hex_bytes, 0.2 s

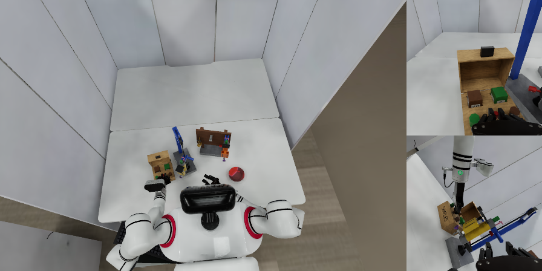R -10 1175 398, -82 0 57, 27 -88 39, 32. L -258 1253 447, -8 56 83, 99 -1 10, 11. Camera 1326, -2 87 50, 100 2 0

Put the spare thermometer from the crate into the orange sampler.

7F18087FD8077F62FA82F81F8017E3800800800FFF
